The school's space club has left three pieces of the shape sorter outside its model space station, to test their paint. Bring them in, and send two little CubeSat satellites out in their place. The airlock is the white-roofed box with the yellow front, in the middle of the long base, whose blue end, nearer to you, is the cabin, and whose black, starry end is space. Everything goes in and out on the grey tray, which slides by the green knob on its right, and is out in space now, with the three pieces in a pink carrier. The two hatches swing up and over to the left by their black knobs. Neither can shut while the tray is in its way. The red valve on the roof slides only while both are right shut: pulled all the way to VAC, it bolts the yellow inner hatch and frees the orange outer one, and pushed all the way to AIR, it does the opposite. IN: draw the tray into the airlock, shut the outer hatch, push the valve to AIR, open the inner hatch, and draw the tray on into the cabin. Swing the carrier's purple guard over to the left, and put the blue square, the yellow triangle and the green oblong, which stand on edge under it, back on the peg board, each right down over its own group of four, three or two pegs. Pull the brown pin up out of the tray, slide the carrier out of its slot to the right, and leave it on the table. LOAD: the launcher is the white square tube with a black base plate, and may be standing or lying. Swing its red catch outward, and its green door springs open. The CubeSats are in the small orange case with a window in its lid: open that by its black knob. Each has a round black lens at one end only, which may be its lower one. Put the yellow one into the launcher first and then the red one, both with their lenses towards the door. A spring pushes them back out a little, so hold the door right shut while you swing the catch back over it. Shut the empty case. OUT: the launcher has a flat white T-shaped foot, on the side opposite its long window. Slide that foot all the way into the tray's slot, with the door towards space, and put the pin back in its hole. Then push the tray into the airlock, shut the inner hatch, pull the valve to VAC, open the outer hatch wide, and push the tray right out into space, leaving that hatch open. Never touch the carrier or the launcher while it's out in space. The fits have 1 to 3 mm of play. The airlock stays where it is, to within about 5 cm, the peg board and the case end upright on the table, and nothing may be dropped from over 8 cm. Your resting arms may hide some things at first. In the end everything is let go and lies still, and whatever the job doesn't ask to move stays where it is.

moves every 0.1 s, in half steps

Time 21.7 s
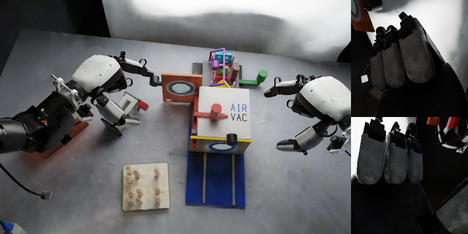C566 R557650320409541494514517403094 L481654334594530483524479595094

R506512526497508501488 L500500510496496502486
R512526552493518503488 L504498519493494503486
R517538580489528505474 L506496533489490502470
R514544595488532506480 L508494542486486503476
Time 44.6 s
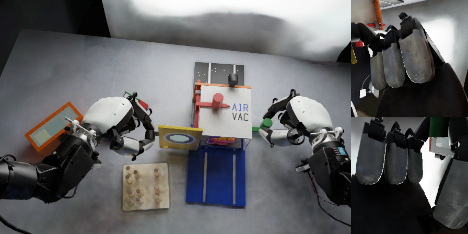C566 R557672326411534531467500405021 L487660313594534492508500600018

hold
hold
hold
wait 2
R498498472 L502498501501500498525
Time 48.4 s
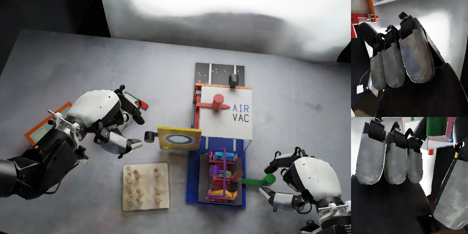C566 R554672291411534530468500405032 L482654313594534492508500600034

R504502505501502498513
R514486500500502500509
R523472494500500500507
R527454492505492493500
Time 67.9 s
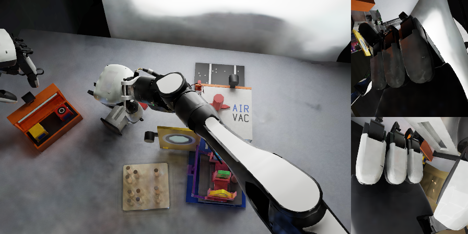C566 R469677337470585456583500444037 L415652337551567446573500569037

R502476504
R503460502
R501444506
R499450509
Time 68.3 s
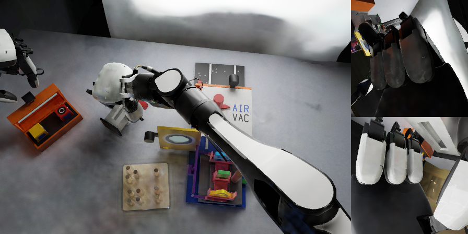C566 R469673336471585455583499445037 L415652337551567446573500569037

R499468512
R502488508
R502494504
R499494502
R499494502
R499494502
R499496502
R499496502
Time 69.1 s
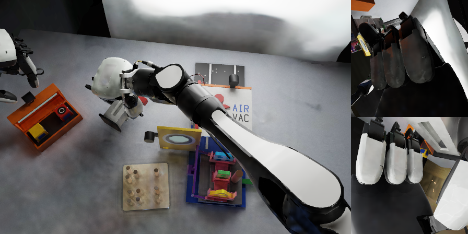C566 R469670337471585456583500444037 L415652337551567446573500569037

hold
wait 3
R459484489515498503490
R420468479529494503490
R392460452537488503490
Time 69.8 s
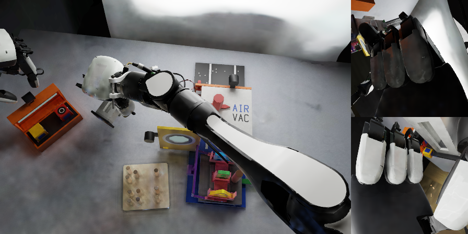C566 R462667337471590469583508445037 L415652337551567446573500569037

R380460431538484502490
R399470425544486496490
R418480426553488490490
R452500433556490483490
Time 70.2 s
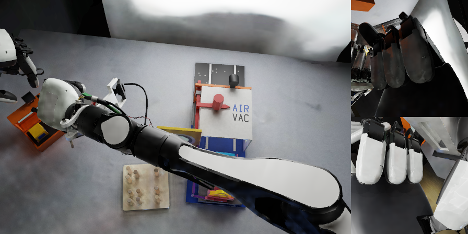C566 R446660327477597499588520457037 L415652337551567446573500569037

R476516440555492477490
R498526450551494475490
R511530459550494474490
R516530463547496474490
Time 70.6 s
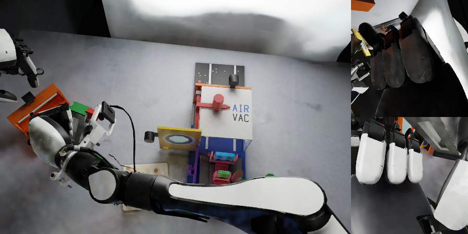C566 R446662321491595531593519467037 L415652337551567446573500569037

R519530465547496474490
R519526462544496475490
R520524458543494474490
R519518452543494474490
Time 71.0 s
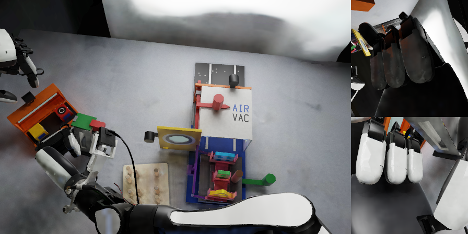C566 R451665316508577563596510476037 L415652337551567446573500569037

R520516450543494476490
R516524455535496481490
R515534461529496483490
R505538475515498489490
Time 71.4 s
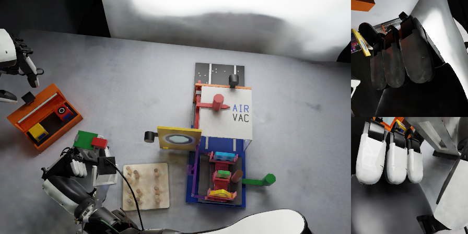C566 R454669309514561578598503480037 L415652337551567446573500569037

R502538487506500495490
R498520496
R497508498
R498506496
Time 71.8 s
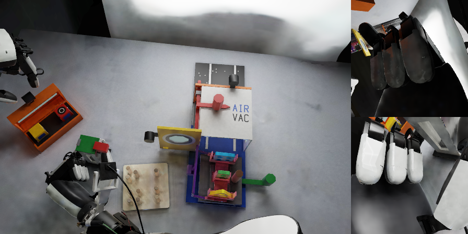C566 R454672308515559579598502480037 L415652337551567446573500569037

R498506496
R499506494
R499506494
R499504497
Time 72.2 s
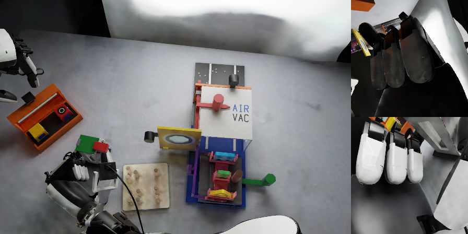C566 R454672308515559580598502480037 L415652337551567446573500569037

hold
hold
hold
R498500499500500500526
R498500499500500500526
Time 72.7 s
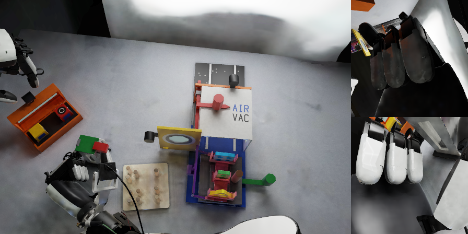C566 R454672308515558580598502480041 L415652337551567446573500569037

R498500499500500500523
R502500501500500500514
R503500502500500500509
R503500502500500500507
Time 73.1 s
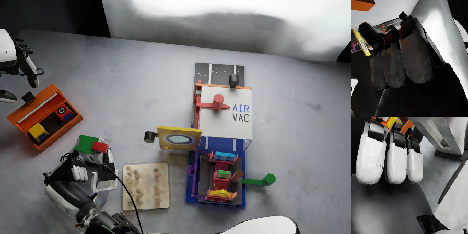C566 R453672308514558580598502481053 L415652337551567446573500569037

R503500499500500500505
R503500499500500500505
R502500501500500500505
R502500501500500500505
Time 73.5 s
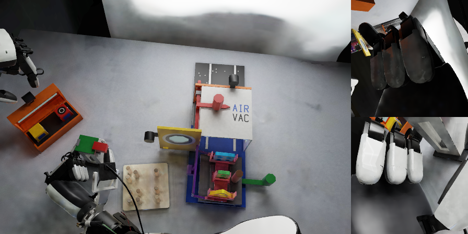C566 R454672308515558580598502480054 L415652337551567446573500569037

hold
R496496481
R490494462
R481486450495506507496
R472478449492512512500
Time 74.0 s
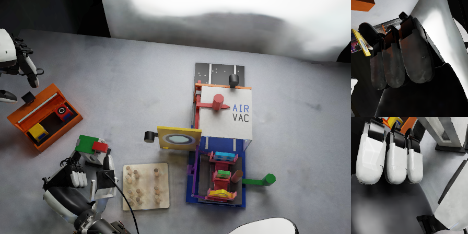C566 R454671304518559579597503476054 L415652337551567446573500569037

R461462468487522518500
R455452484483530525500
R449438496485534529495
R448432498488534531495
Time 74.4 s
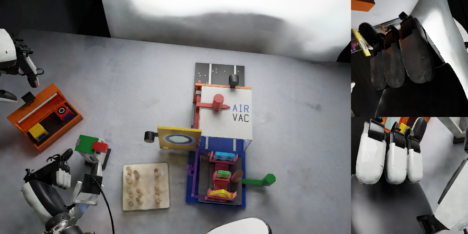C566 R449664302524571567589512455052 L415652337551567446573500569037

R451436497486538531493
R453438497483540532495
R460438499483546535492
R466438500482550536494
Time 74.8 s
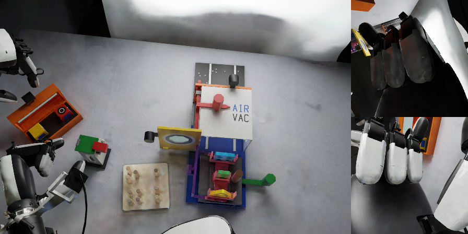C566 R445657302525585547566521428045 L415652337551567446573500569037

R481448504479552537492
R491454506481552538494
R510466510482554536492
R525478513481556535494
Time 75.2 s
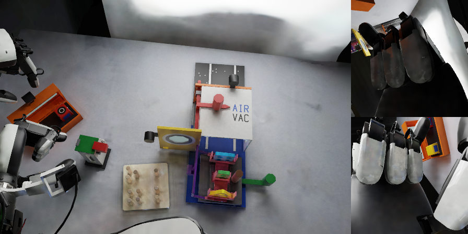C566 R445652303514596524530519407037 L415652337551567446573500569037

R544492518479554534500
R555500523480554532500
R562506526482550529500
R566510528482548526500
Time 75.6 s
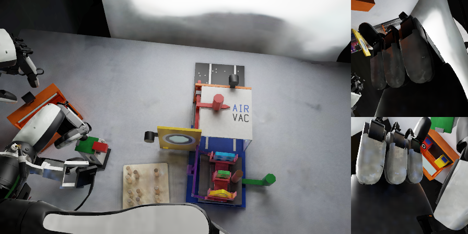C566 R454655305497600507494506400035 L415652337551567446573500569037

R553506525486534520500
R541502521492524512500
R523498513497512505500
R508498503
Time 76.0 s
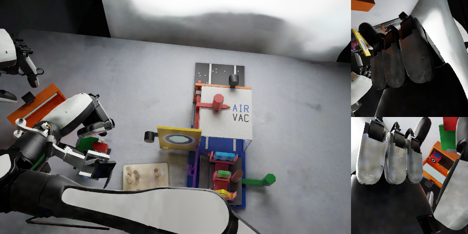C566 R461655308490600502479500402035 L415652337551567446573500569037

hold
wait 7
R503518499
R508530498500498500500
R511534498
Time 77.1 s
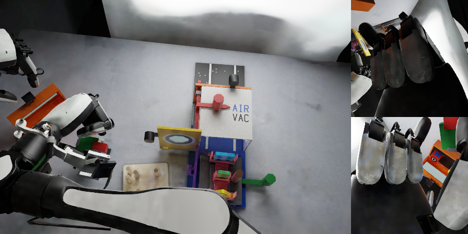C566 R460657308489599503479501402035 L415652337551567446573500569037

R511530495
R511524498
R510520500
R509514501
